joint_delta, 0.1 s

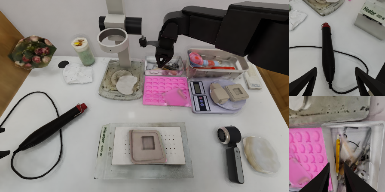R joints -73 12 91 -47 -78 47 72, 632 -50 58, -15 12 -98, 98 -12 -16, 24. L joints 69 -113 -108 116 47 -36 2, 281 392 141, 42 -55 -72, -79 -61 1, 69. Torso joints 80. Base. Camera 218 25 485, 50 0 -87, 0 -100 0

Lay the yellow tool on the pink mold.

R503456504557507519487499 L500500500500500500500501 B500500500
